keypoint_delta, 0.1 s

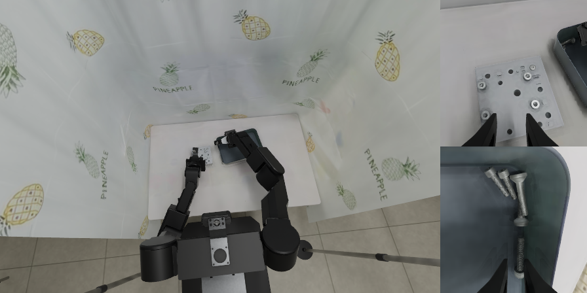R 41 1258 591, -10 91 40, -24 -41 88, 14. L -141 1166 433, 6 68 73, 100 0 -7, 25. Camera 1292, -1 92 40, 100 2 0

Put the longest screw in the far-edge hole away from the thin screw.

R505501501503498505505502498 L494497501503497503494497503
